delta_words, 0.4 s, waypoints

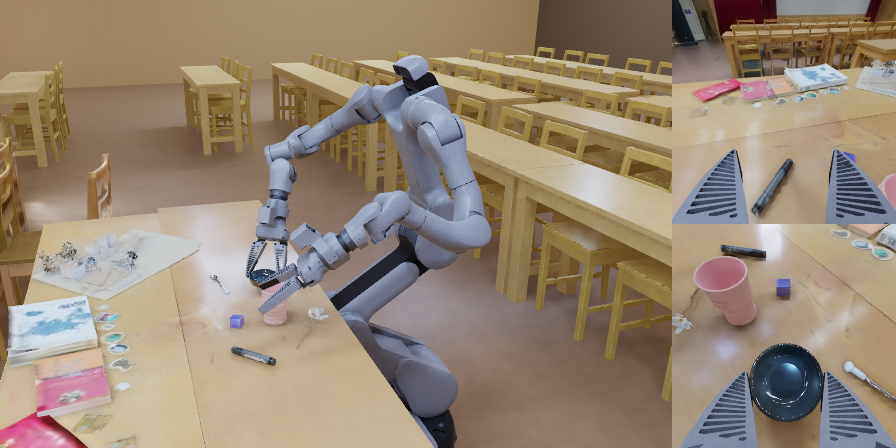R -220 812 1761, -16 85 -50, -96 -1 28, 95. L -180 709 1412, -82 57 -9, -10 0 99, 119. Base. Camera 872, 0 34 94, 100 0 0

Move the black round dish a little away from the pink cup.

R down 11 near 2 cw 2 tipright 1 close 40 B500500500
